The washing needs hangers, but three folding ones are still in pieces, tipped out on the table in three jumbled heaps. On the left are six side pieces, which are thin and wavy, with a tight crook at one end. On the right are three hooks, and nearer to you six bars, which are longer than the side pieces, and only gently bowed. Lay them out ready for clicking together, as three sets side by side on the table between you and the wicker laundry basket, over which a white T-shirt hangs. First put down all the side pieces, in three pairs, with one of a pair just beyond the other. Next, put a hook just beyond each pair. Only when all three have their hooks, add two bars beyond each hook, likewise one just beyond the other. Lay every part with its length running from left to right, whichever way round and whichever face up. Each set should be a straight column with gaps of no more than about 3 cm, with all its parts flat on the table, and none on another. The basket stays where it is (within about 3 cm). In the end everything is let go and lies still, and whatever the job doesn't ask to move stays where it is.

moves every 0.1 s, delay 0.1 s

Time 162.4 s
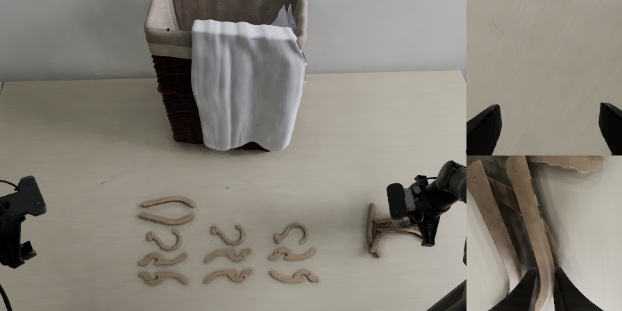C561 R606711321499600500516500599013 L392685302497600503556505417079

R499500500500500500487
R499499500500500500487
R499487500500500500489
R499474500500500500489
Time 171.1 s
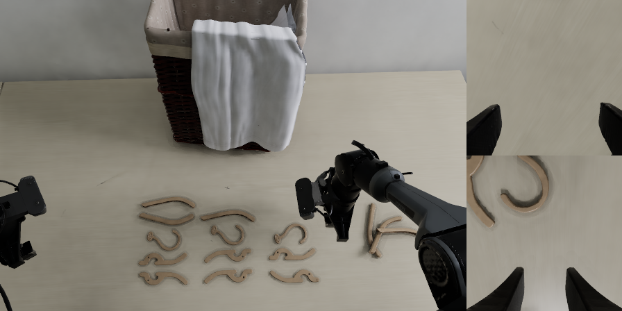C561 R558699319499600495504505600033 L392685302497600503556505417079

R549497497503498499500
R549498497503498499500
R549498497502498499500
R548498496502498499500
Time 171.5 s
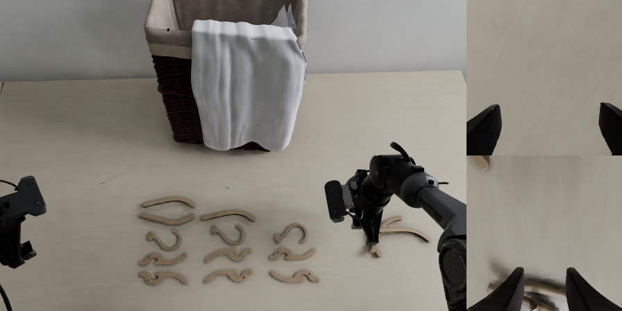C561 R573699318498600497505503600033 L392685302497600503556505417079

R548498496502497499500
R548498495502497499500
R545498495502498499500
R533498496
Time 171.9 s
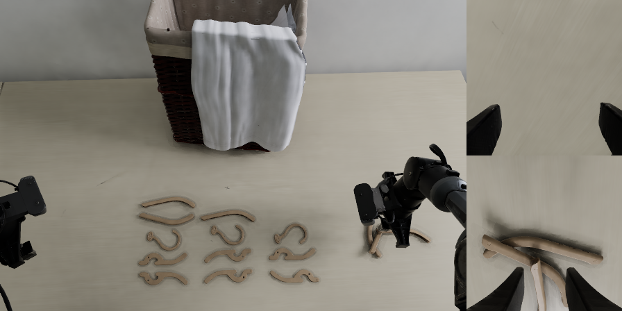C561 R586699317498600498504502600033 L392685302497600503556505417079

R528497497
R525497498
R524497499
R521497500
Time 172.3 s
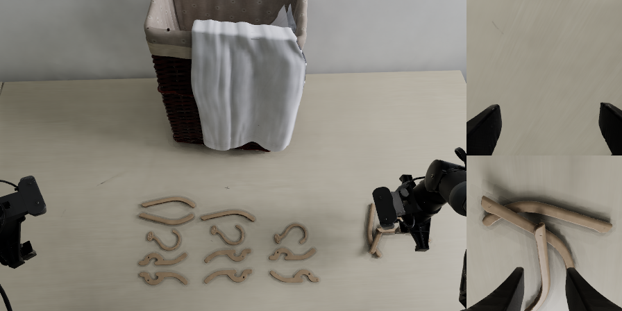C561 R594699315498600499504501600033 L392685302497600503556505417079

R518498501
R516498501
R514498501
R513498500
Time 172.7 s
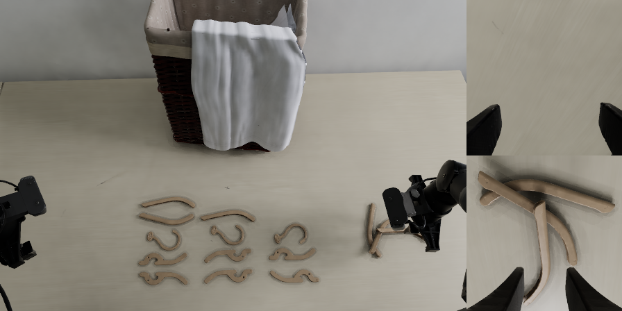C561 R600699315498600500503500600033 L392685302497600503556505417079

R513498499501499499500
R512498499
R510498500
R507498501
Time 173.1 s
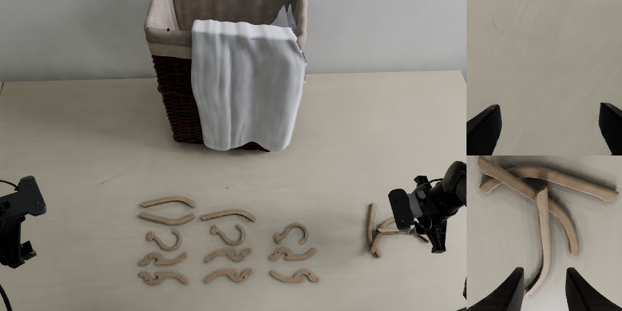C561 R602699315498600500503500600033 L392685302497600503556505417079

R505498502
R505498502
R505498502
R504498502
